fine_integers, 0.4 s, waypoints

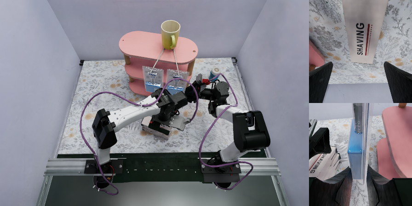R 320 -98 209, 17 98 5, 99 -17 0, 20. L 204 24 150, 11 0 -99, -93 36 -10, 90. Camera -172 16 949, 51 2 -86, 0 -100 -2
32026,-9786,20853,-12927,-10859,-13609,1961,20359,2402,15032,-17172,25142,-904,9024

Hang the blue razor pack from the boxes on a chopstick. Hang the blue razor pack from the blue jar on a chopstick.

31981,-9792,20760,-12897,-10867,-13516,776,20064,2980,14901,-17005,25263,-388,9107
